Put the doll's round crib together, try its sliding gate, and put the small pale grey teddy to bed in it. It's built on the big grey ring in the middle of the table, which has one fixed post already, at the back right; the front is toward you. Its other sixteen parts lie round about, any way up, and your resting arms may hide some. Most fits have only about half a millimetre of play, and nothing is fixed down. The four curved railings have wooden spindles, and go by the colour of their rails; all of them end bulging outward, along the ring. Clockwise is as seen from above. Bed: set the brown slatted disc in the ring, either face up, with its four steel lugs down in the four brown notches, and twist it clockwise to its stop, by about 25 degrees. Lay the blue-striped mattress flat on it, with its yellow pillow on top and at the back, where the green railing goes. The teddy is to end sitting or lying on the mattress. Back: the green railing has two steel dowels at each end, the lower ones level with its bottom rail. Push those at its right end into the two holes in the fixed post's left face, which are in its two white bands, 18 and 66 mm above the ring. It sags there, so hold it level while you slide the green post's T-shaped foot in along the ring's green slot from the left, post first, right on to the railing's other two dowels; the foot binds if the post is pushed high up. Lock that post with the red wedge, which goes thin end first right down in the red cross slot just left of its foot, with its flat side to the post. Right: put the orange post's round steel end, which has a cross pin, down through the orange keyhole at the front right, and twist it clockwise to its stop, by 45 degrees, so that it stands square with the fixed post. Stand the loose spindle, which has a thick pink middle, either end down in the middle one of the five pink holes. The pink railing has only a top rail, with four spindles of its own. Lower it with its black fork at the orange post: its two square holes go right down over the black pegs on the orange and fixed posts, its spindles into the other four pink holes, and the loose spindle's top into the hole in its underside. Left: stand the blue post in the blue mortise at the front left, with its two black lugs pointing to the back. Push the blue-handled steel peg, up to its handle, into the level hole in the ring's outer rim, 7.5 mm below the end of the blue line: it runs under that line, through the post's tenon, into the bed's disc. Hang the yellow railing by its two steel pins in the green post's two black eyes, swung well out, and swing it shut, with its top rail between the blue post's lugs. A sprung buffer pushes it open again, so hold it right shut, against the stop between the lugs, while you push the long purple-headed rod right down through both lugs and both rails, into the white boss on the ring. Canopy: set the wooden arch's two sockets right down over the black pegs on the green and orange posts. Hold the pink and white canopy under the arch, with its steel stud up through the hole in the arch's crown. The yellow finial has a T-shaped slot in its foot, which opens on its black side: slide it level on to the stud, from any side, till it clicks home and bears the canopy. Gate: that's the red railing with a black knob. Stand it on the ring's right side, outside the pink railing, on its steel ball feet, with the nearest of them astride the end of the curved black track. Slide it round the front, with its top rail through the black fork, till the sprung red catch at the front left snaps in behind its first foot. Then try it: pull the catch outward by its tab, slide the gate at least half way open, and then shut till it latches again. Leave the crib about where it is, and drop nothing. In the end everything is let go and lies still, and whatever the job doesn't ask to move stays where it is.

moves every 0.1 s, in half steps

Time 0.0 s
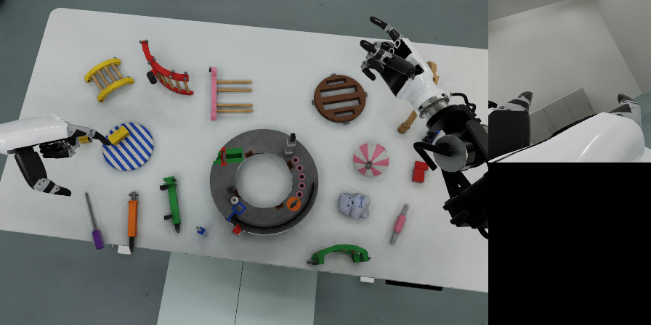C573 R555640353424457550532543585093e595625241 L426646288566557451556508583091e376590228

R500496498500498496480
R501494494501496492480
R503490492501494488473
R503490492499494488483
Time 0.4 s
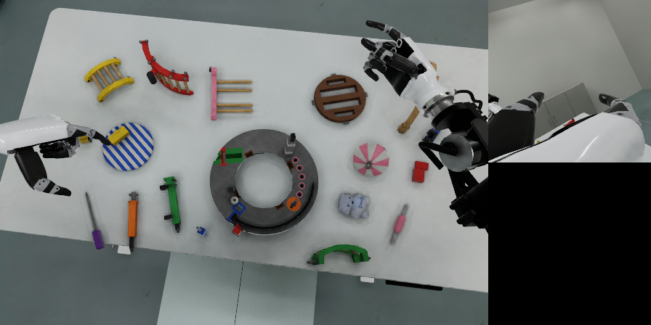C573 R555639352421462547531541586060e596623240 L426646288566557451556508583091e376590228

R503488494501494490474
R503490492501494490483
R503492494501496488475
R503490494501496488483
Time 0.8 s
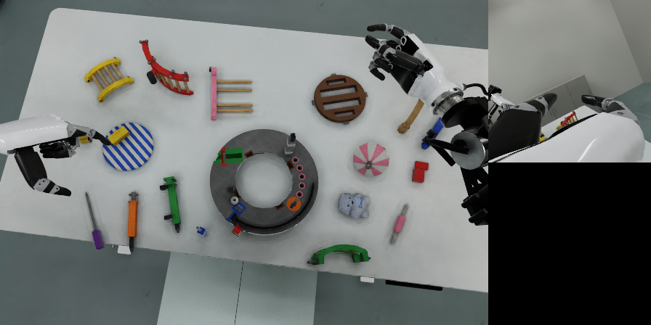C573 R555637350416468544531538587023e598620240 L426646288566557451556508583091e376590228

R502494496499498494493
R502498498
hold
hold
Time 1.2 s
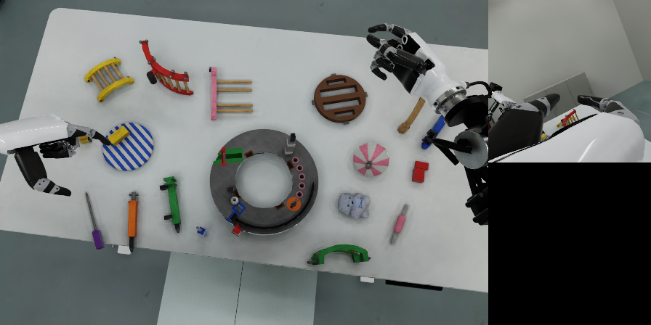C573 R555637350415469543531538587019e598619239 L426646288566557451556508583091e376590228

hold
R500502500500498498500e500500500
R494510499499496492500e498500502
R484520498501494486500e494500505
R471528495500492482500e491502509
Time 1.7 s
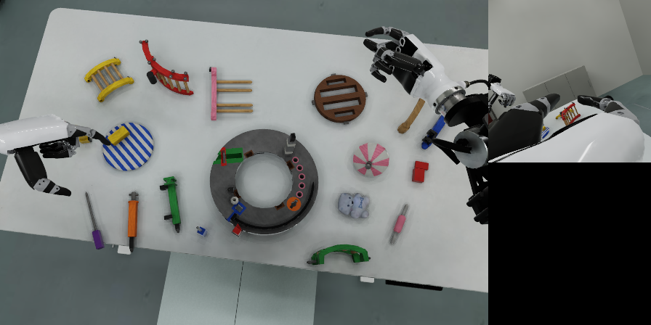C573 R553640349412476541531536588019e598619240 L426646288566557451556508583091e376590228

R467540493500490476500e489504511
R463550492499486470500e485506514
R461560490501484466500e481508516
R461564488500482462500e479506516
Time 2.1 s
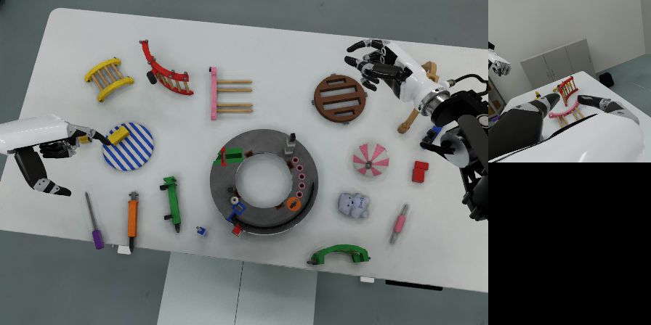C573 R546651348406497533531528591019e595620242 L426646288566557451556508583091e376590228

R462570486500480458500e477506516
R467572487502480456500e476506518
R471576487501480454500e474508519
R477576486503478449500e474508519
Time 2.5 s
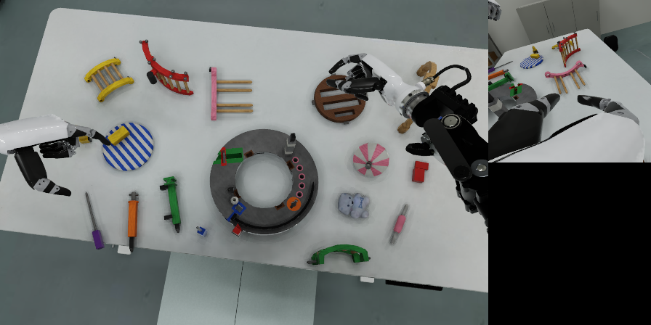C573 R540666345407530520525517595019e591621245 L426646288566557451556508583091e376590228

R483574490503478449500e472506519
R489570491505478449500e472506519
R495566492505478447500e472506517
R504560496507480447500e471506515
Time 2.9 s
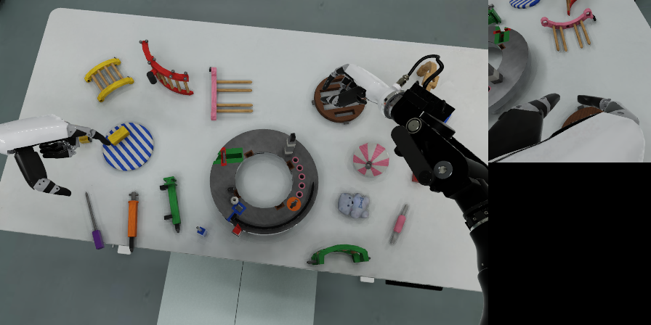C573 R539681343423563508515505599019e586623249 L426646288566557451556508583091e376590228

R506550501507480449500e471506515
R511542505507480451500e471506515
R511534507507480453500e471504513
R511528509510482457500e475504512
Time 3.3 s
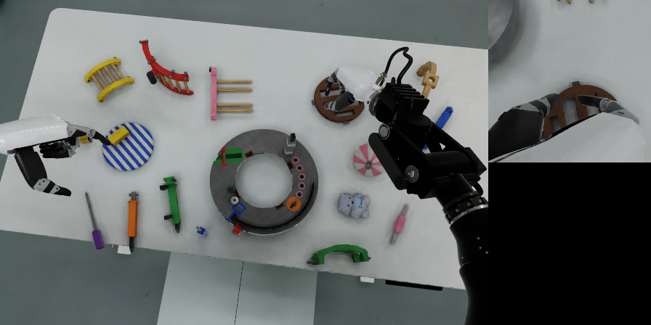C573 R542689344446584504503497600019e581623251 L426646288566557451556508583091e376590228

R511520511510484459500e477504510
R511514513508484463500e477502508
R507508511507486467500e479502508
R507504509507488473500e482502506
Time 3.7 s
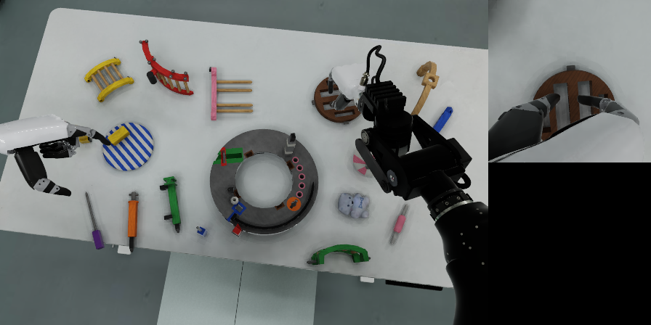C573 R545693346470595506490491599019e577624253 L426646288566557451556508583091e376590228

R505502510506492479500e486502505
R503502508504494483500e488502505
R498500504503496490500e490500503
Re496500502
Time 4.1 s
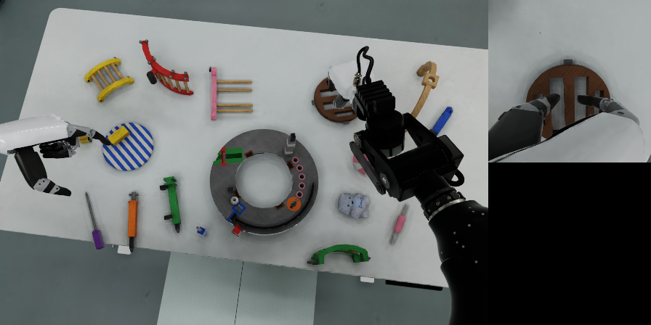C573 R546693347481598508484489598019e575624253 L426646288566557451556508583091e376590228

hold
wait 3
R494512503
R490522503
R486526499498502500500
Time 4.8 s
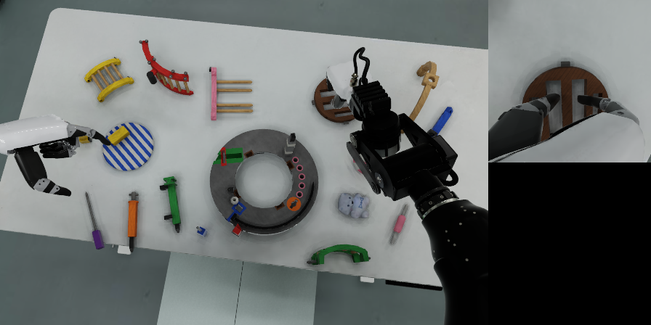C573 R545694348482598509484488598019e573625254 L426646288566557451556508583091e376590228

R492522497
R496518498
R500514498
R498512498
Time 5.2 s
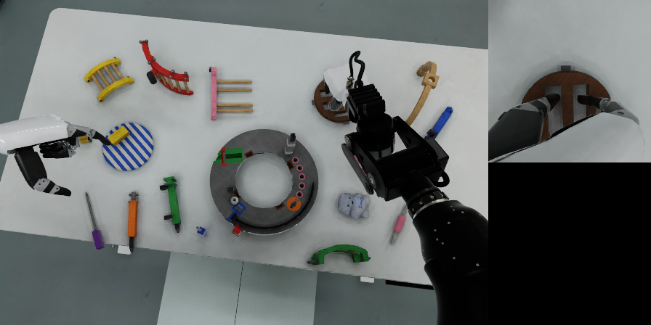C573 R544698348482598509485489598019e570627254 L426646288566557451556508583091e376590228

R500512498
R500512498500500500495
R500510496498500500495
R500510496
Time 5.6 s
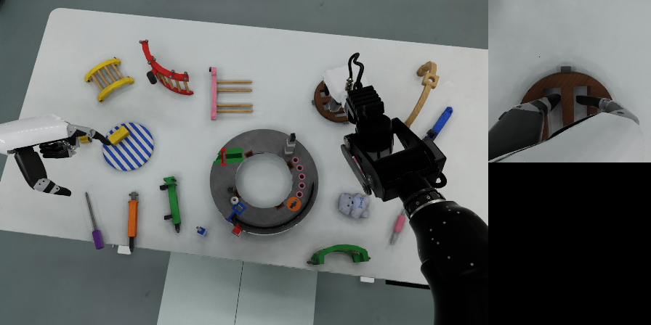C573 R544699348482598508486489598016e569627254 L426646288566557451556508583091e376590228

R500510498
R498508498
R498506498
R500506498500498500495
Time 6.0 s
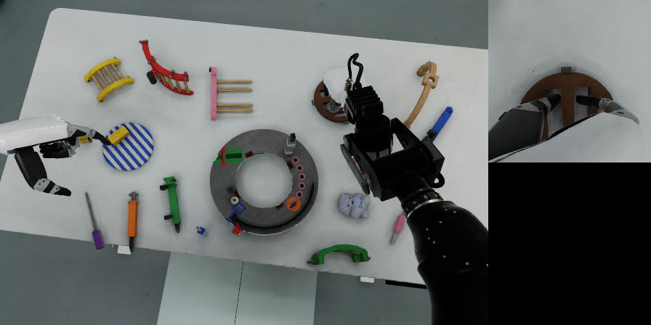C573 R544700348482598508485489598015e568628254 L426646288566557451556508583091e376590228

R500504498500498500495
R500504498
R500504498
R500504498
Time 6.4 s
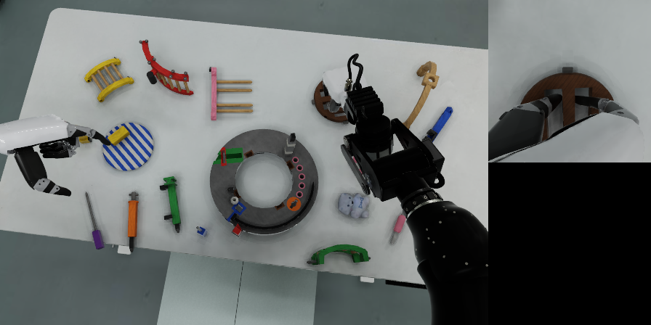C573 R544700348482598508485489598013e568628254 L426646288566557451556508583091e376590228

R500504498
R500504498
R500504498
R500504498
R500504496
R500504496
R500504496
hold
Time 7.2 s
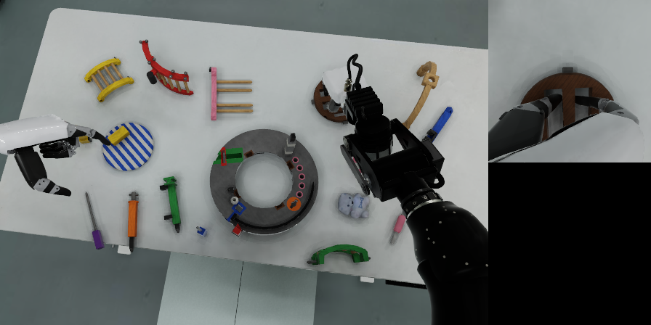C573 R544700348482598508485489598013e569628254 L426646288566557451556508583091e376590228

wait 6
R494502482
R489502467
R488502461
R491502467
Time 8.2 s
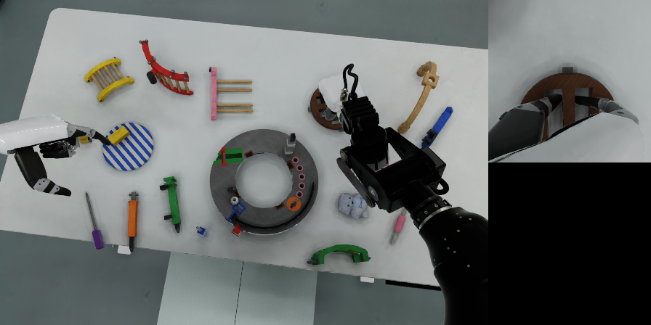C573 R541700343482598508484489598013e574628252 L426646288566557451556508583091e376590228

R493500475
R496500484
R499500488
R499500488
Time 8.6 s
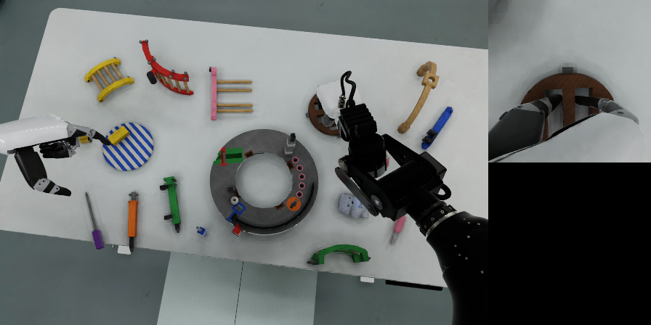C573 R540700339482598508484489598013e577628251 L426646288566557451556508583091e376590228

R497500486
R497500486
R496500484
R497500488
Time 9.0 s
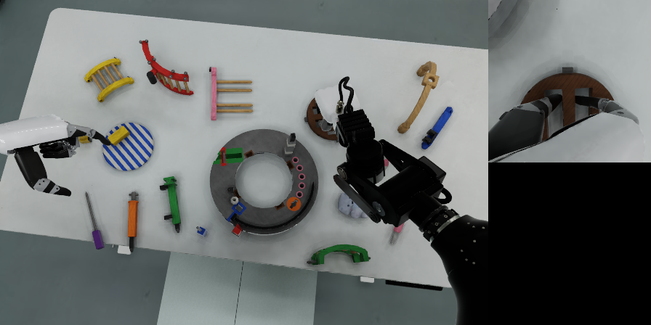C573 R539700336482598508484489598013e579629250 L426646288566557451556508583091e376590228

R499500494
hold
hold
hold
R502500500500502500514
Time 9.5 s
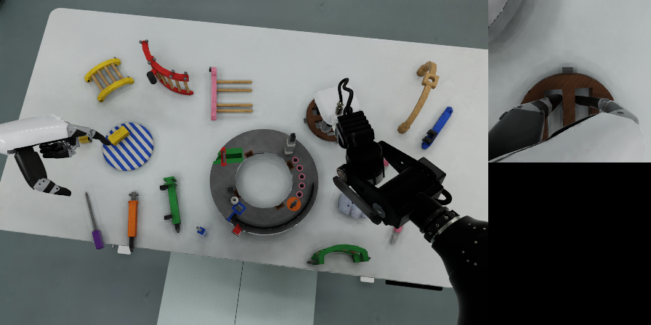C573 R539700336482598508485489598013e580629249 L426646288566557451556508583091e376590228

R502500500500502500514
R502498500500500500507
hold
hold
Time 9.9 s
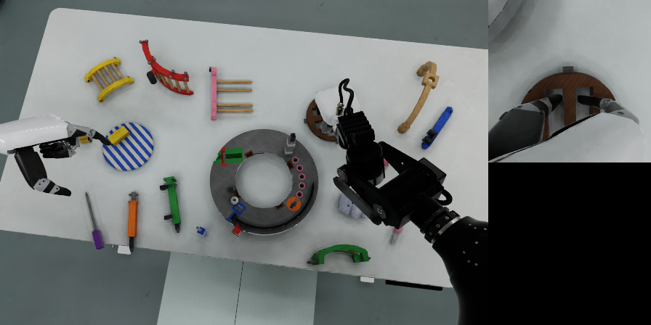C573 R539700336482598508485489598018e580629249 L426646288566557451556508583091e376590228

hold
R500496502
R500494502
R500492502495498513500
R498490502488498525500
R509490505487498529500
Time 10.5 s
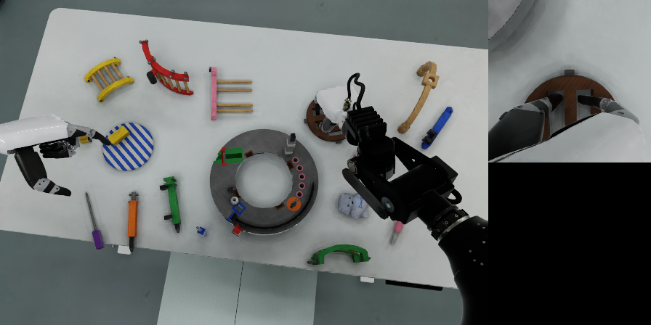C573 R538699335473596503484493598018e581628249 L426646288566557451556508583091e376590228

R507494505489498529500
R506496503487498527500
R504498504487498527500
R501498506494498517496
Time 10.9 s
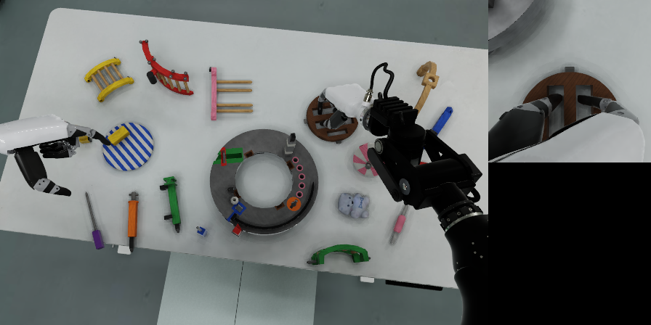C573 R540698336453588493483499599018e581628249 L426646288566557451556508583091e376590228

hold
R494502501
R496504500
R496506500500500500494
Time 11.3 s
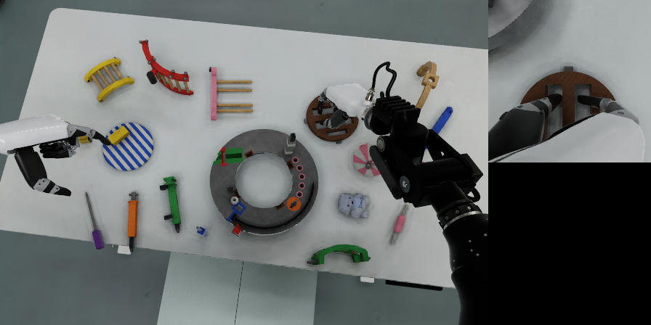C573 R540699336451587492483499599017e580628250 L426646288566557451556508583091e376590228

R496508500500500500495
R496506500
R498504500
hold
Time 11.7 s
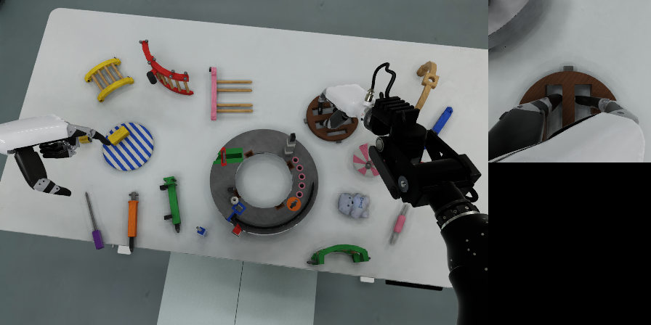C573 R540699336451587492483499599014e579628250 L426646288566557451556508583091e376590228

hold
R498502498
hold
hold
R500502500500500500487
